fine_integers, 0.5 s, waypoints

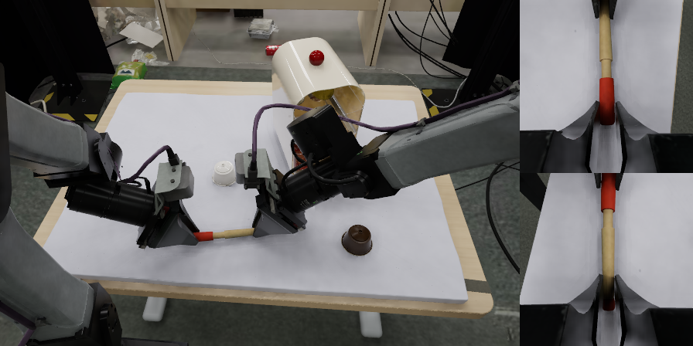R 227 119 26, -15 82 -55, 98 18 1, 11. L 207 228 27, 12 -84 -53, -99 -16 2, 16. Camera -116 73 557, 66 7 -75, 8 -100 -3
22693,11892,2638,-14450,-17518,-7901,1142,20711,22816,2699,17606,-14863,9518,1554

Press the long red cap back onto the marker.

23394,8445,2245,-14670,-17226,-7653,0,20914,23068,2353,17706,-14961,9515,1038
